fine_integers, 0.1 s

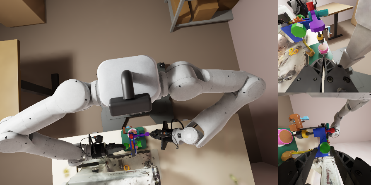R 251 -82 172, 0 100 -1, 10 1 99, 46. L 214 63 111, -8 -76 -65, -95 26 -18, 0. Camera 113 18 1047, -16 2 -99, 14 99 0
25117,-8223,17221,-1080,-21818,-21580,4634,21445,6335,11115,13966,-19967,8511,0

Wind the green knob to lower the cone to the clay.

24990,-7625,17307,-1065,-21750,-21597,4602,22450,7735,16421,11712,-23069,7864,0
